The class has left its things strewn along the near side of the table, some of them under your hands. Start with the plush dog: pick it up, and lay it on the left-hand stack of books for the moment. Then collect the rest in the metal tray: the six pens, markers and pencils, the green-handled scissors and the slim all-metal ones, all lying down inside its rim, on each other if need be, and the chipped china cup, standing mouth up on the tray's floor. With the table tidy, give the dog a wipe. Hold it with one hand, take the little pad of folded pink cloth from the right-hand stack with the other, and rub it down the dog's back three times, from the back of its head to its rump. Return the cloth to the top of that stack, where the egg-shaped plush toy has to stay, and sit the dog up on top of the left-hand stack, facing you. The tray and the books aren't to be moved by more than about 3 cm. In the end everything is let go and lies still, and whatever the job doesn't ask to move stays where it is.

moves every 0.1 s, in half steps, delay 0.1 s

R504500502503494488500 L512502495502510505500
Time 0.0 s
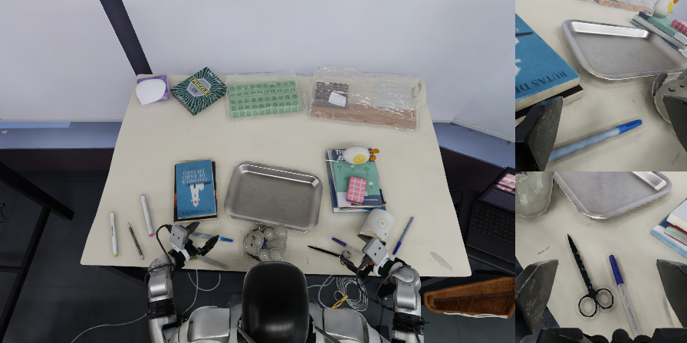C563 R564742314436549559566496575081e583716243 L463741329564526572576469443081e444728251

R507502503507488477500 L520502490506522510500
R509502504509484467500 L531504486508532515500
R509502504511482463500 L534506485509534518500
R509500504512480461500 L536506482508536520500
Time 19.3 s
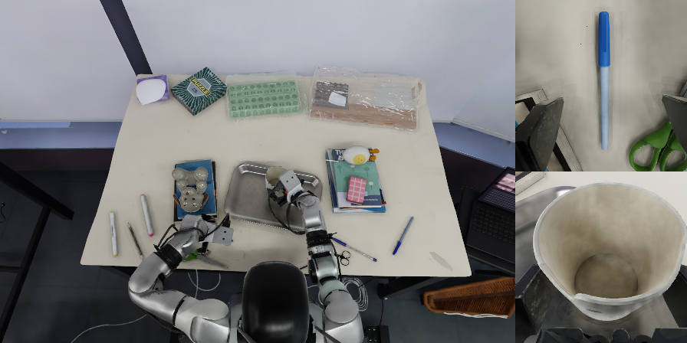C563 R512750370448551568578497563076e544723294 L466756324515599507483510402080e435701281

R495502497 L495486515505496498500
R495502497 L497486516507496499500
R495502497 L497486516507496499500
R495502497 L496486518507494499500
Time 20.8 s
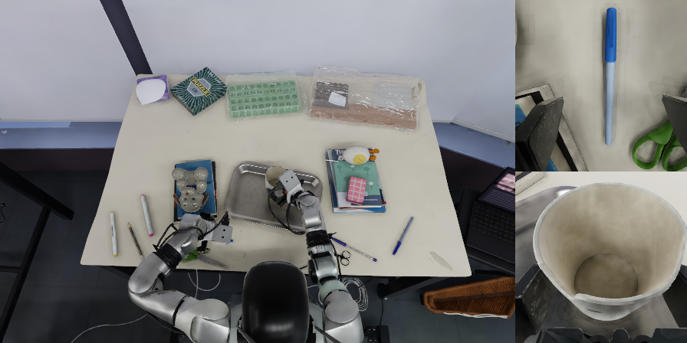C563 R512750370448552568578497563076e544723294 L465755325515598509484511402080e435701281

L500498504
hold
hold
hold
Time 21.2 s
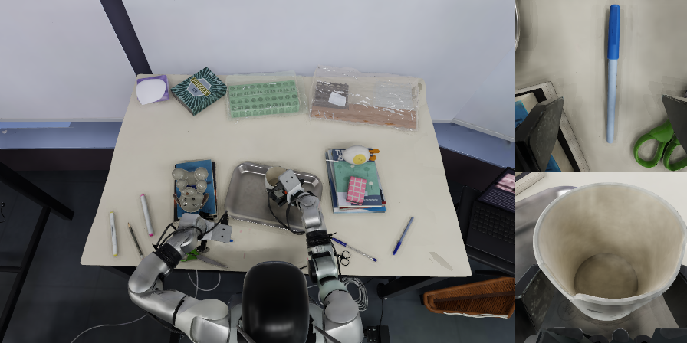C563 R512750369447552568578497563076e544723294 L465755326515598509485512402080e435701281

hold
R498502499498500499514 L501498503500502500495
R498500499498500499506 L503498504500506500495
R500500500 L501500503500506500492
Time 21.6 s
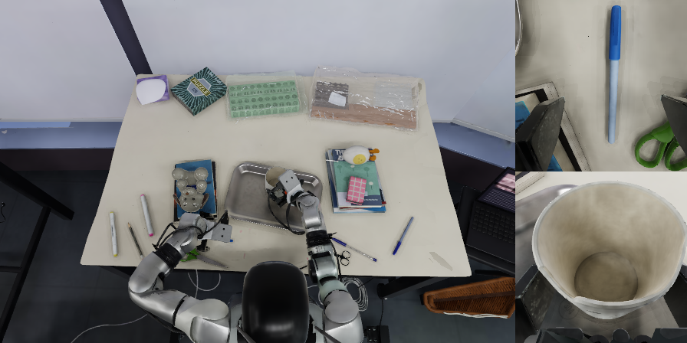C563 R512753368447555565578500563080e544723294 L466755326516598509483512402076e435701281

R499484511509500500500 L500502500502504501492
R517466493509500500500 L500502500500502500492
R531450473509500500500 L501502498500500500492
R551438469512506497500 L498502499499500502492
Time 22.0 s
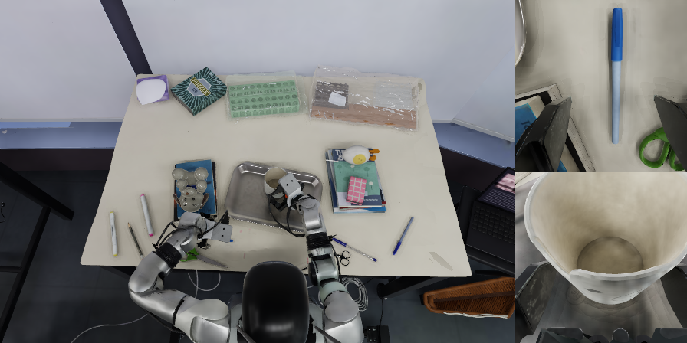C563 R515751362447556564578502563080e546726291 L466755326516598509482512402062e435701282

R561432474513510495500 L498502499499500502492
R560442482512510493500 L499502497499500502492
R567450490511514492500 L499504497499500502492
R576458495510518489500 L499504497500500500492
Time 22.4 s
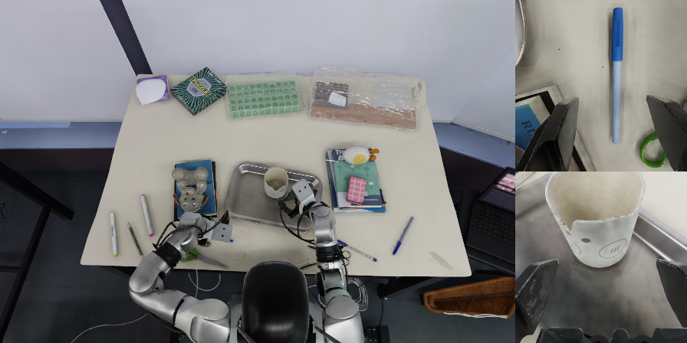C563 R525746357452557567581499559080e552729286 L466755327516598510482512402050e435701282

R586460497508522488500 L499504497500500500492
R568464502509518491500 L499502497500500500492
R571466501509518491500 L499502497500500500492
R580468499508522488500 L499502497498500499492
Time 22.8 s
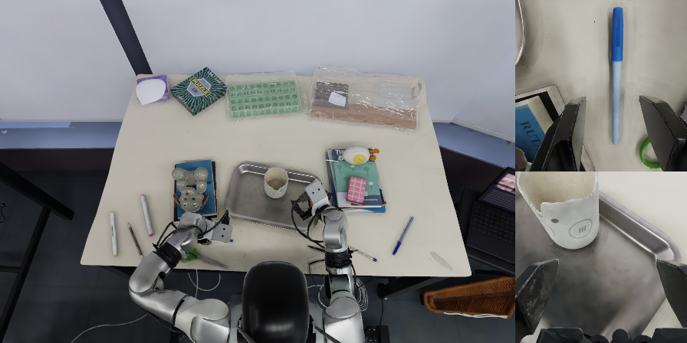C563 R536743355461559571586496551080e557729284 L466755326516598510482513403038e435701282

R595464497509524486500 L499502497497500501492
R572468499510520489500 L498502499499500502492
R574470498509520491500 L498502499500500500492
R582472495509522491500 L498502499500498500492
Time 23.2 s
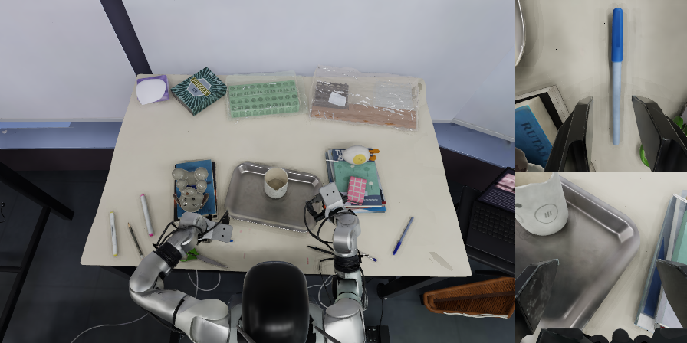C563 R548741353471561574591493541080e561729282 L466755327516598510481513403026e435701282

R597472494510526489500 L499502497499500502492
R575472496511520492500 L499502497499498502492
R576474495512522493500 L499510497499500502492
R586480493514524494500 L499518497500500500492
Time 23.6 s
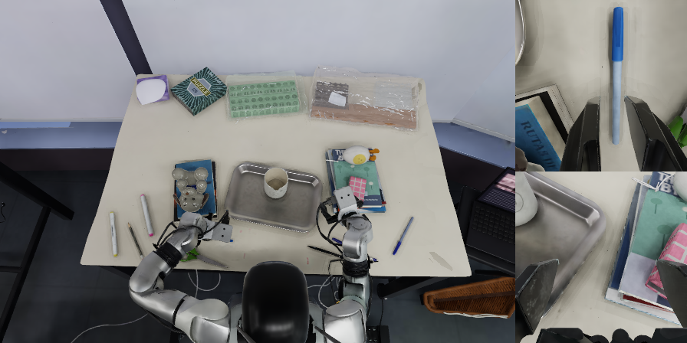C563 R558740351480561576594491532080e564729280 L466755327516598510482513402016e436701282

R598480490517528493500 L498524499498500499493
R580476496517522493500 L496520498497500501494
R577478493518522495500 L498516499499500502495
R586486488520526496500 L497516496499500502495
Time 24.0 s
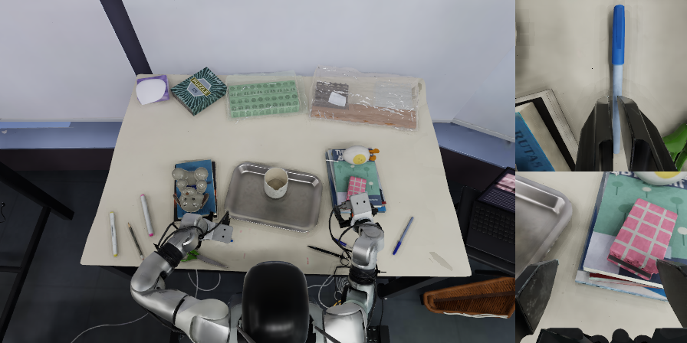C563 R570741348489559580598490520080e566731275 L466758327516598510482513402003e436703282

R595490484521528499500 L498518495
R573486491517522497500 L497518492
R574490489517522497500 L498518490
R579498483518526500500 L499518488
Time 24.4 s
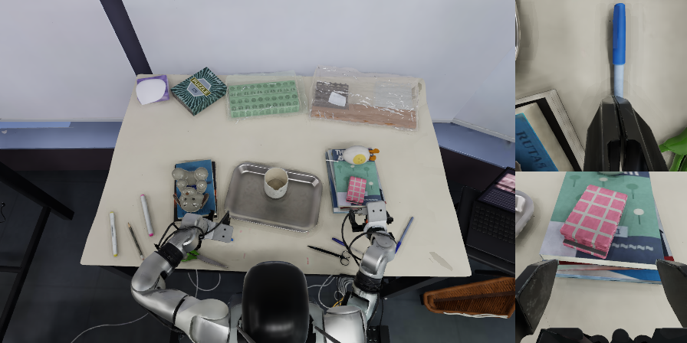C563 R583743344500553585600493504080e565733270 L466759328516598511482514403000e436703282

R588504478519530502500 L498516486493500501500
R592502476517534502500 L500506496
R592500471513536502500 L499504497
R582498473509532500500 L499504497
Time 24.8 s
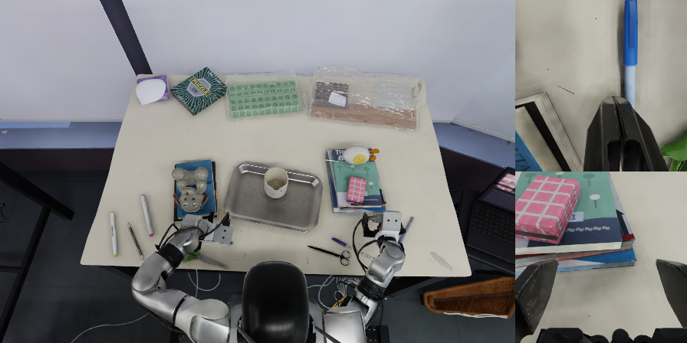C563 R594747341511549587599498488080e564734268 L466760327516598510482512402000e436703282

R577496469502534501500 L499504497
R576496463494540504500 L499504497
R566492461487540505500 L499472497
R556486463481538502500 L501442498
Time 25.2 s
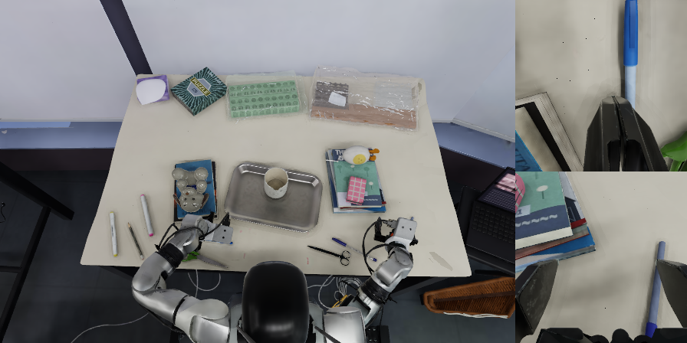C563 R605749335526555579594504467080e564733269 L465757327515598510482512402000e436702282

R542482474486528497500 L504446500
R536482477486524497500 L524456514504506491500
R535482479487522496500 L536458531509510486500
R534480481487522496500 L542458538511512486500
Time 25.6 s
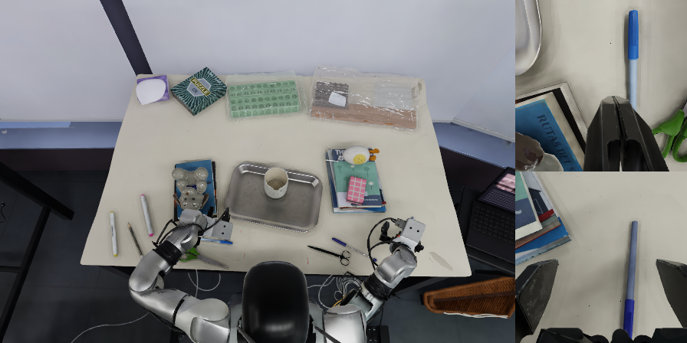C563 R608749331533565569589504454080e566732272 L469748331520597513478518404000e437700285

R531496486489518495500 L545474544510514489500
R532510493492514494500 L552486550511516492500
R530522497493512492500 L553492555512516493500
R528520502497510492500 L551504551510516498500
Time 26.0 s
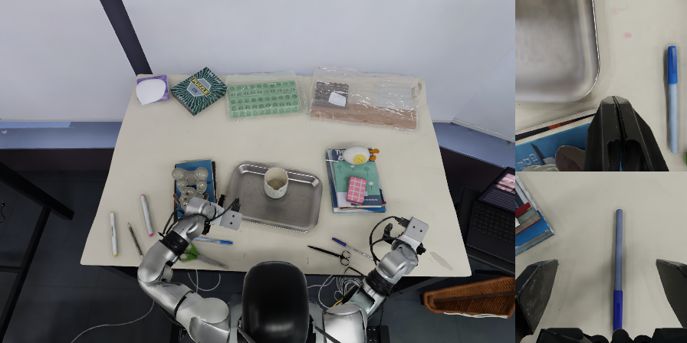C563 R610754330535570562586502449080e566731274 L480745339528594517470526408000e443702291

R528516502501508489500 L552512552510516503500
R528510507503504490500 L550516549509516504500
R524498505503502488500 L549516541510516507500
R522488504503504490500 L550514535508516506500
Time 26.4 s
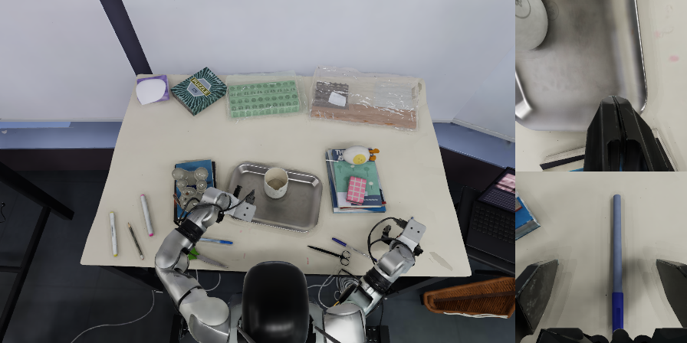C563 R611758330536570561585501448080e565732274 L491747347529594519460530414000e451704298

R521480503503504488500 L544510528508516506500
R520482501504504491500 L529518518505512504500
R519482502504502491500 L517526511505508504500
R519482502504502491500 L514526507503506504500
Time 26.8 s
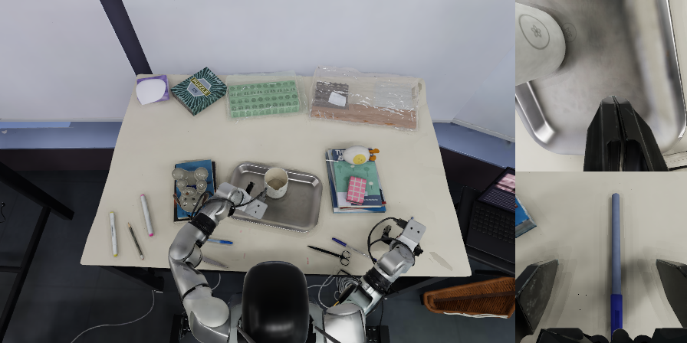C563 R611758330537570561585501447080e565732275 L496750350529594520454532417000e456705301

R519482502503502490500 L511524505
R520484501503502490500 L507516503
R520484501503502490500 L504514502
R520482501503502490500 L502514501
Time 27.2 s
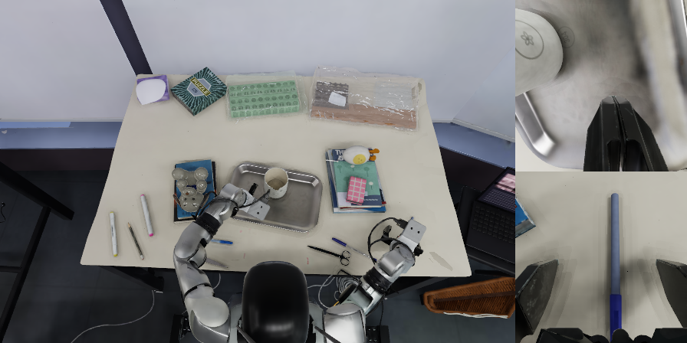C563 R611758330537570561585501447080e565732274 L497754351528594520453532418000e458707302

R519482502503502490500 L503516499
R519482502503504490500 L503518499
R520482501503504490500 L503516499
R519482502504502491500 L503510499
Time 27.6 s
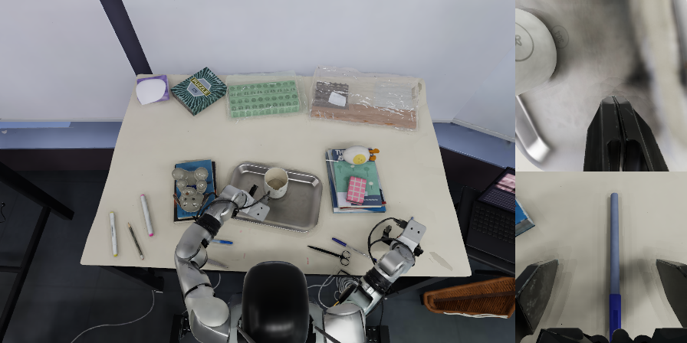C563 R611758330537570561585501447080e565732274 L497756351528594520453532418000e459707302

R516480503504502491500 L503504499
R519480502503502490500
R519482502503502490500
R519482502503502490500
R519480502504502491500
R519480502504502491500
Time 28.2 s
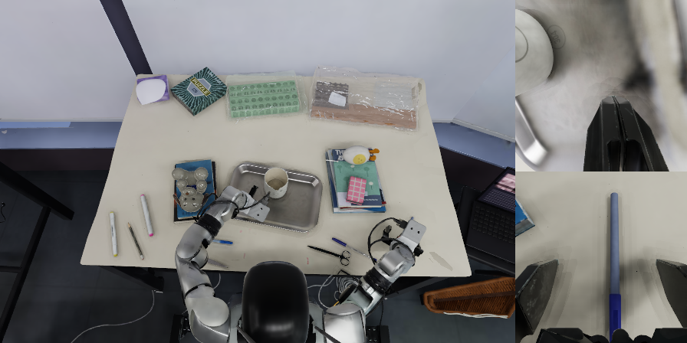C563 R611758330537570561585501447080e565732274 L497757351528594520453532418000e459708302

R519480502503504490500
R519480502503504490500
R519482502503502490500
R519480502504502491500
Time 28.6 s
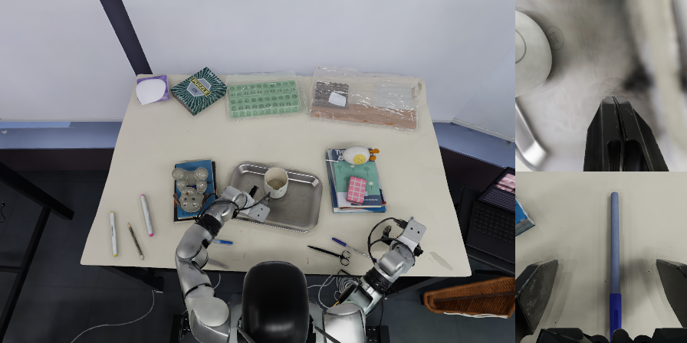C563 R611758330537570561585501447080e565732274 L497757351528594520452532418000e459708302

R519480502504502491500
R519480502503502490500
R519480502503502490500
R519480502503502490500
R521480503504502491500
R521480502503504488500
R514484503504502491500
R512486503503502493500
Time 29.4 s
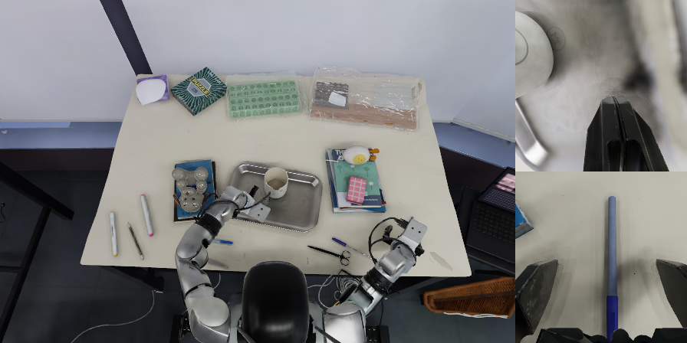C563 R612758330538570561585500447080e565732274 L497757351528594520452532418000e459708302

R512486503503502493500
R513488502503502495500
R512488503503502495500
R512488503503502495500
R512486503503502495500
R513486502503502495500
R513486502503502495500
R513486502503502493500
R513488502503502493500
R513486502503502493500
R513486502503502495500
R511488501503502495500
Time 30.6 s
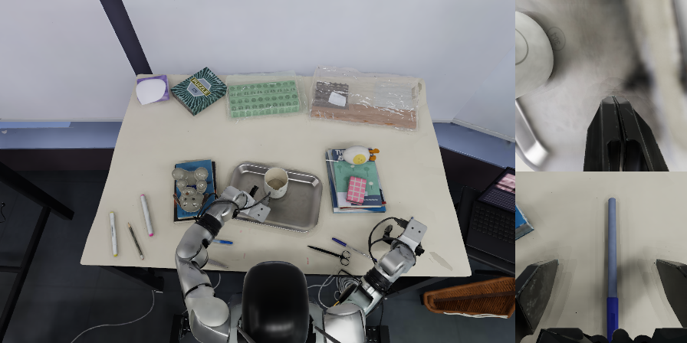C563 R612758330538569561585500447080e565732275 L497757351528594520452532418000e459708302

R511488501503502495500
R511488501503502495500
R511488501503502495500
R510488503503502495500
R511488501503502495500
R513486502503502493500
R512488503503502493500
R510488503503502495500
R511488501503500495500
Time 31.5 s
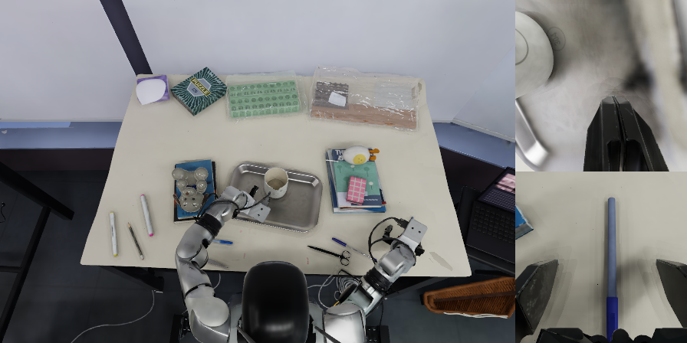C563 R612758330538569561585500447080e565732275 L497757351528594520452532418000e459708302

R511486501503500495500
R513486502503502495500
R513486502503502495500
R512486503503502493500
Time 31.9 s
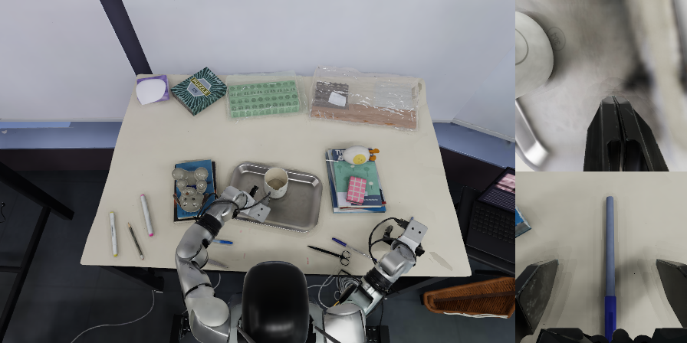C563 R612758330538570561585500447080e565732274 L497757351528594520452532418000e459708302

R512486503503502493500
R510486503503502495500
R509486504503500495500
R509486504503500495500
R512486503503500493500
R512486503503502493500
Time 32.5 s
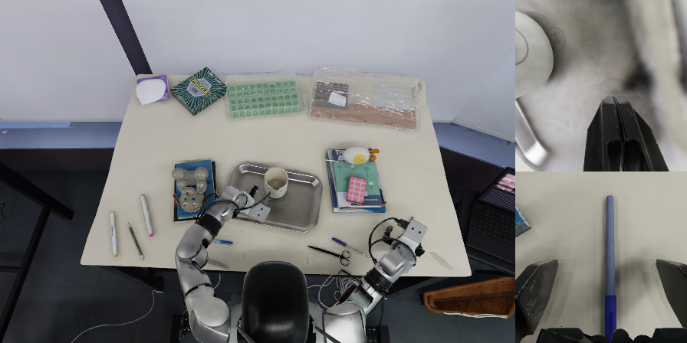C563 R612758330538570561585500447080e565732274 L497757351528594520452532418000e458707301

R512484503503502493495 L479478497499492493535
R512484503503502495495 L459456493497482488535
R509484504503500495492 L468460493495482487522
R512486503503500495492 L471466482492484485500
R512486503503502493492 L459466469487484485500
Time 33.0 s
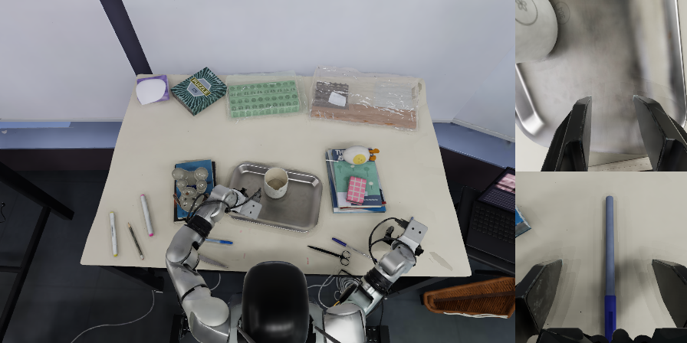C563 R612758330538570560584500446070e565732274 L491751350531593521461533414034e452705298

R512488503503502493492 L451464467486482484500
R510488503503502493492 L460476454484486488500
R509486504503500493492 L459492442482490491500
R510488503503500495492 L456500434481492493500
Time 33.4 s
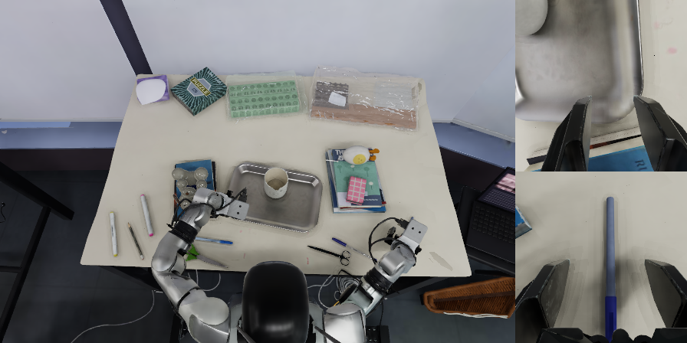C563 R612758330538570561585500447059e565732274 L481747342534593516472526408034e444703292

R512488503503502495492 L457498437484488497500
R513488502503502495492 L455492438486484502500
R512488503503502495492 L455490442489482504500
R510488503503500495492 L454494444489480504500
